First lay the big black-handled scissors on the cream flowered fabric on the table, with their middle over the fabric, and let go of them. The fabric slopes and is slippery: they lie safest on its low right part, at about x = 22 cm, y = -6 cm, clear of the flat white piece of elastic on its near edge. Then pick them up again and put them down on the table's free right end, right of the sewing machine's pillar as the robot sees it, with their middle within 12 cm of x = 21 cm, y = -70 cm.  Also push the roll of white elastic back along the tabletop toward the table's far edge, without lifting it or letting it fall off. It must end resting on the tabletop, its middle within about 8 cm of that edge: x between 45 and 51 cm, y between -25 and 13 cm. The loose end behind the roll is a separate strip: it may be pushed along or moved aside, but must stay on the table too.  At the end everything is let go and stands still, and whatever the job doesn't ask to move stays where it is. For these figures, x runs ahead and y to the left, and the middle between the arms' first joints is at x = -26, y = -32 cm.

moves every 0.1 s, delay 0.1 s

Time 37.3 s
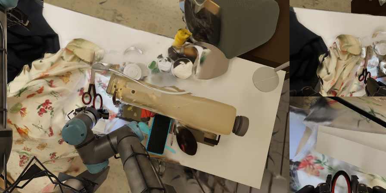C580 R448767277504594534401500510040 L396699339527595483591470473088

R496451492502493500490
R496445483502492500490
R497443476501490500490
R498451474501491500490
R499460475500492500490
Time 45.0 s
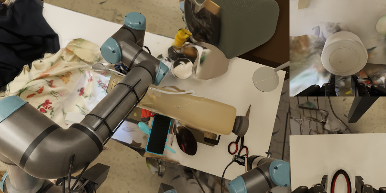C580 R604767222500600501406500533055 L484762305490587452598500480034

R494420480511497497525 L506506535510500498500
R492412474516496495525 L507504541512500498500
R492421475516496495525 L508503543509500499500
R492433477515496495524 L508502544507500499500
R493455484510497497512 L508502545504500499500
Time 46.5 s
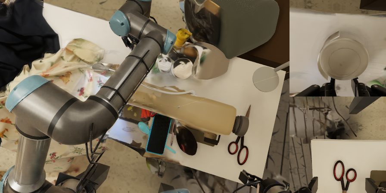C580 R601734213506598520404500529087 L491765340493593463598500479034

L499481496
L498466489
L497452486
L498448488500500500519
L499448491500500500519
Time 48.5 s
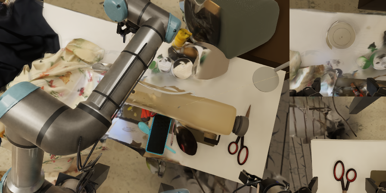C580 R601734213506598520404500529087 L491738338492592463598500479087

hold
hold
hold
hold
hold
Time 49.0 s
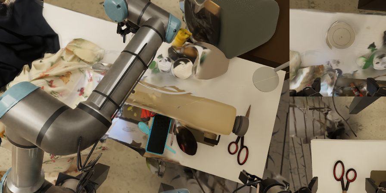C580 R601734213506598520404500529087 L491738338492593463598500479087

hold
hold
hold
hold
hold
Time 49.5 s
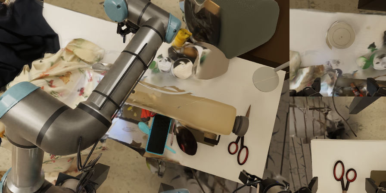C580 R601734213506598520404500529087 L491738338492593463598500479087

done
